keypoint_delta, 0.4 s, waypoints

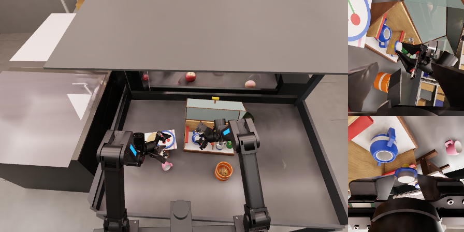R 123 1060 569, -61 73 30, -56 -13 -82, 45. L -59 947 497, 74 43 53, 37 -90 22, 83. Camera 1219, -2 82 57, 100 2 0

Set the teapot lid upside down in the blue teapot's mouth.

R504527528488473512520499548 L493510534478529526502518457
